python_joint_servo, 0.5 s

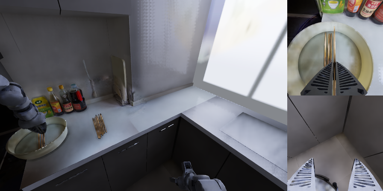R joints -67 0 -1 -101 -1 -55 1, 436 -224 -216, 49 1 -87, 2 -100 0, 118. L joints -60 68 138 -59 -143 44 29, 556 635 95, 27 21 -94, 62 -78 0, 5. Base. Camera 45 24 641, 87 -1 -49, -1 -100 1
right.servo_j([-1.164, -0.002, -0.012, -1.763, -0.014, -0.964, 0.011])
right.gripper.move(0.118)
left.servo_j([-1.045, 1.181, 2.412, -1.028, -2.488, 0.769, 0.509])
left.gripper.move(0.005)
base.move(0.000, 0.000, 0.000)

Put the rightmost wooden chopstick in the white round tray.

left.servo_j([-0.948, 1.150, 2.414, -1.003, -2.485, 0.698, 0.445])
left.gripper.move(0.020)
